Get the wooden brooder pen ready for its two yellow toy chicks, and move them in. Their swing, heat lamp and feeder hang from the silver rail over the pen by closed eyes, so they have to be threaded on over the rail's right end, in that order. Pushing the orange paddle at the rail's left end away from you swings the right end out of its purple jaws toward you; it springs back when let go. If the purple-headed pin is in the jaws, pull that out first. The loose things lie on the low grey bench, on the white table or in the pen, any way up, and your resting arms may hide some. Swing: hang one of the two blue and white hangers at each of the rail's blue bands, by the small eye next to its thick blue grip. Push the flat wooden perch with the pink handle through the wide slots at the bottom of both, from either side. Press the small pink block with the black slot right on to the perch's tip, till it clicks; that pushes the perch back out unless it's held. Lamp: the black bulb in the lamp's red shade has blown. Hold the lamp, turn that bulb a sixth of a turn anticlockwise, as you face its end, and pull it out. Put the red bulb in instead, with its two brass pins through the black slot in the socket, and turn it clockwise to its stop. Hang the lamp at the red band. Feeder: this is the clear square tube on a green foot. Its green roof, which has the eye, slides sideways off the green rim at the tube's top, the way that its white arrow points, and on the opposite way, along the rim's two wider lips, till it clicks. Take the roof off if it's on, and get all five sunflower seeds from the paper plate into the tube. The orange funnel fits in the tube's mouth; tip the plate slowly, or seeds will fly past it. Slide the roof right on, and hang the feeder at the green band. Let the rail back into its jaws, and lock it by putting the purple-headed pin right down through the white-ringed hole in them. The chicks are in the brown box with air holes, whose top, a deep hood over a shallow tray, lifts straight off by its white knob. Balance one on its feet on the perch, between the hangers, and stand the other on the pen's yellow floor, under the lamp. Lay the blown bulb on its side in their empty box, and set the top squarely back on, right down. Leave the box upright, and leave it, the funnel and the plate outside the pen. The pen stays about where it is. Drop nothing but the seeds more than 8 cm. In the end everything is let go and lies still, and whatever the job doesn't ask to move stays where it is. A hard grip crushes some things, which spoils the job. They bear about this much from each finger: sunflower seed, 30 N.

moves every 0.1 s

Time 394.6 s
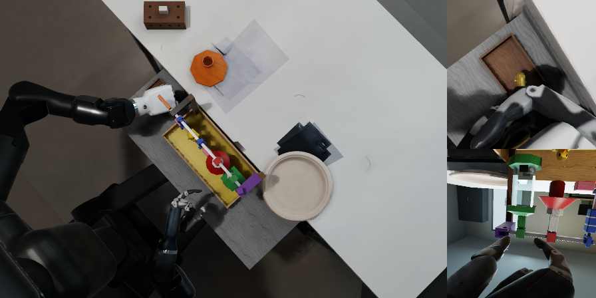C585 R486746238584517551448507585032e489743143 L453780316496598518599501515027e368730303

L505516503e503520485
L501520497499500500490
L498516497499501501506
L500508499
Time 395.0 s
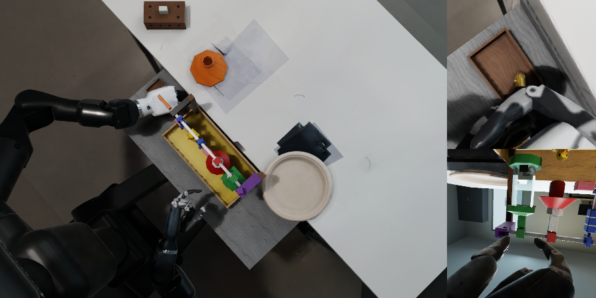C585 R486746238584517551448507585032e489743143 L454785316497599517599501516027e369735299

L500502499500501500517
L500501499500501500517e499505495
L500501499500501500508e499505495
L500502499500500500505
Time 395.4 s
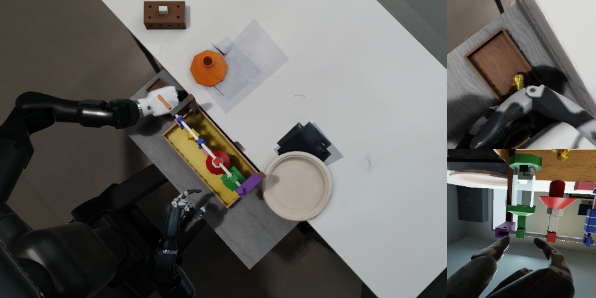C585 R486746238584517551448507585032e489743143 L455785316498599517599500515033e369736298

L499502500
hold
hold
hold
hold
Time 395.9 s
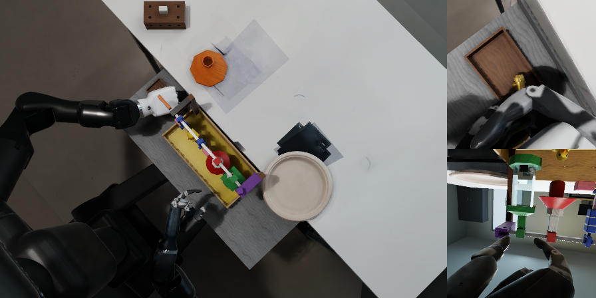C585 R486746238584517551448507585032e489743143 L455785316497598517599500515034e369736298

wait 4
L499490501
L499480501
L500471509503501500500
L498467519506501500500
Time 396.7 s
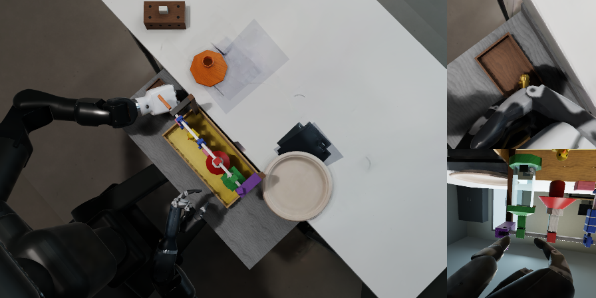C585 R486746238584517551448507585032e489743143 L453780317495598519599502515034e368734300

L496471532511502500506
L494477541515503500506
L493479548517503501506
L491479552517502502505
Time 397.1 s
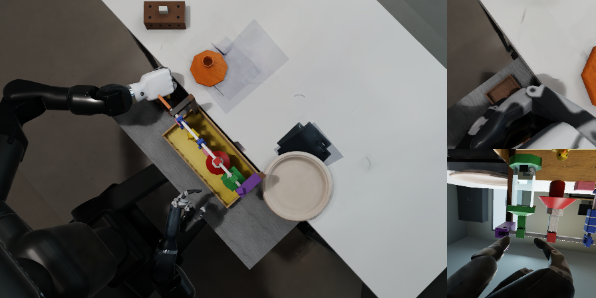C585 R486746238584517551448507585032e489743143 L451771332496593537599500511037e366727305

L494478554519503501505
L496479554520503501505
L500483552521502501505
L504484552522502501500
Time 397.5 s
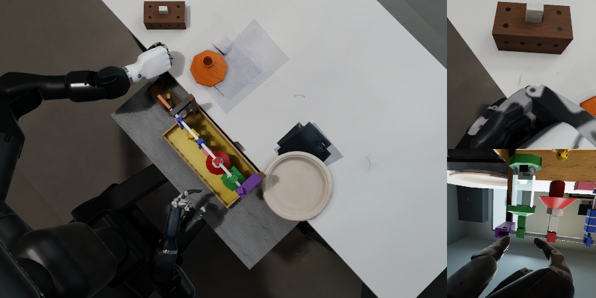C585 R486746238584517551448507585032e489743143 L450764353496578563600499507038e366722308

L506486552522503501500
L507485552522503501500
L507488544518502501500
L506489537515502500500
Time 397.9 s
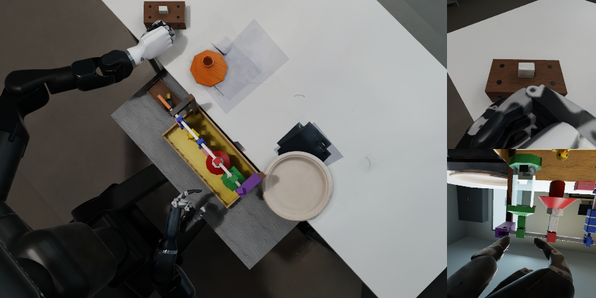C585 R486746238584517551448507585032e489743143 L452759372498557582600500503038e372721309

L505491526511501499500
L504494517507501500500
L504496507504501500500
L504496502e503504498
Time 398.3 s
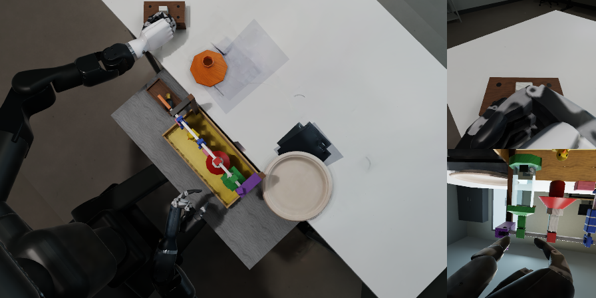C585 R486746238584517551448507585032e489743143 L452757379498549587600501502038e376721309

L503497500
L502500499
hold
hold
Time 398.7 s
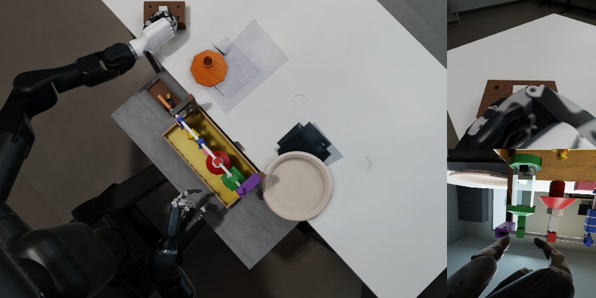C585 R486746238584517551448507585032e489743143 L453756379498548588600500502038e377722308

hold
hold
hold
L500503507499500499500
L500507514
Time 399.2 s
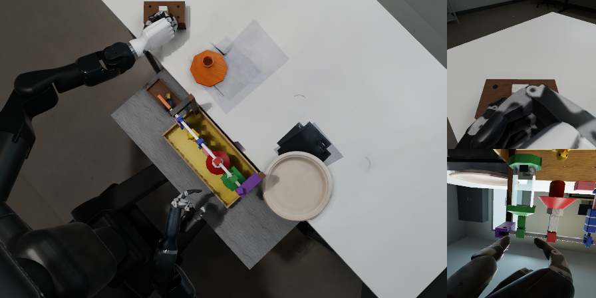C585 R486746238584517551448507585032e489743143 L453758380499549587600500501038e377722308

L499506515
L501502512
L502500509
L502499506
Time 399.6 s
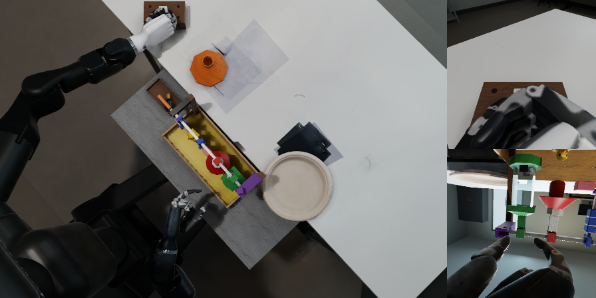C585 R486746238584517551448507585032e489743143 L452761384499549587600501501038e381723307

L502498504500500499489
L502497502500500499489
L501497501
L501497501
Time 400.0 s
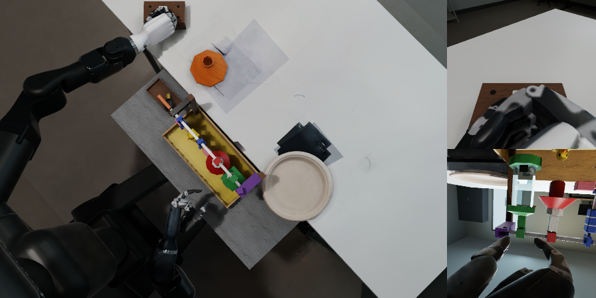C585 R486746238584517551448507585032e489743143 L453761384499549587600501501033e382723307

L500497501
L500497501
L500498501500499499470
L500498501500499500470
L500498501500500500480
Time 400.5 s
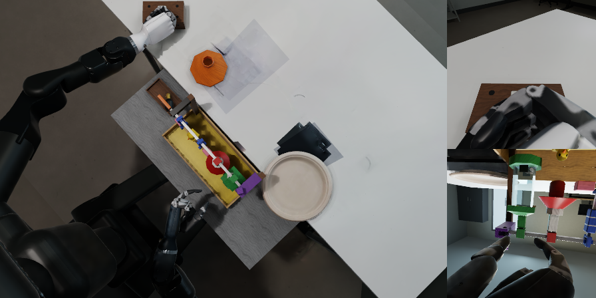C585 R486746238584517551448507585032e489743143 L452760385498550587600500502025e382722307

L500499501500500500480
L500500500500500500480
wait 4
L499490501
L498480501
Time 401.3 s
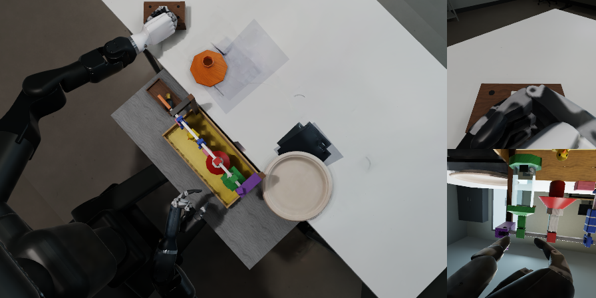C585 R486746238584517551448507585033e489743143 L453759384499550587600500501025e381722308

L494479490500506502490
L492483478499512503490
L489494462499518504490
L485505451499522505490
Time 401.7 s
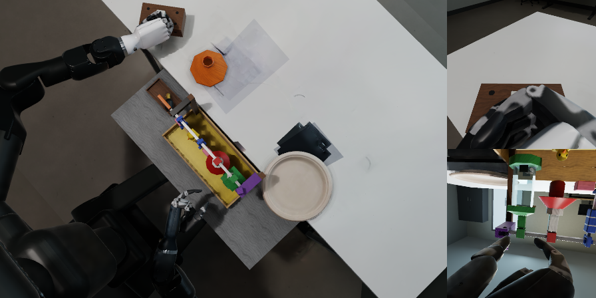C585 R486746238584517551448507585033e489743143 L453751373515551585598502482025e368717311

L484506445500520504490
L483503447501515502490
L486500446501514500490
L487499445501514499490
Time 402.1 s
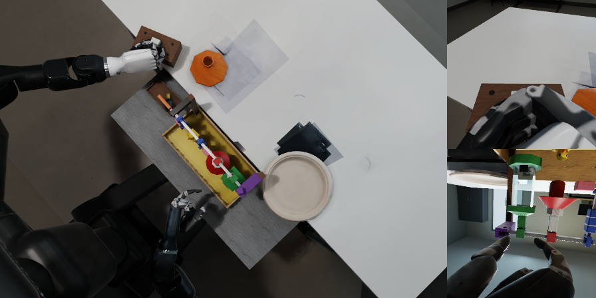C585 R486746238584517551448507585033e489743143 L449751351533550580592503460025e353714310

L490504445501515499490
L494509444500517499490
L499517453499516500490
L503521463498514500490e495518490
